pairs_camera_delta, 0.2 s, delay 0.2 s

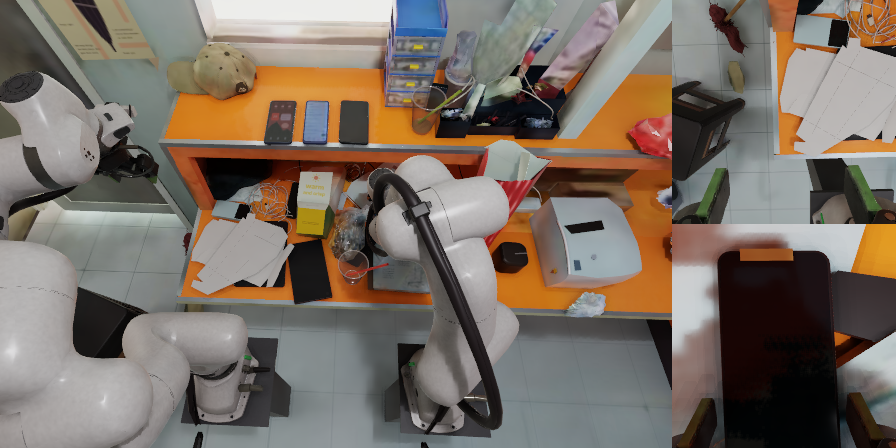R 189 -50 1318, 20 19 96, 84 47 -27, 91. L -475 -108 895, 1 30 96, 100 3 -2, 82. Camera 1156, -1 -48 -87

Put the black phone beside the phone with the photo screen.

R: position x=+0 y=+0 z=+0 rotation rx=+0.0 ry=+0.0 rz=+0.1 | L: position x=-3 y=+11 z=+0 rotation rx=-0.2 ry=+0.3 rz=+0.4 grip=+1
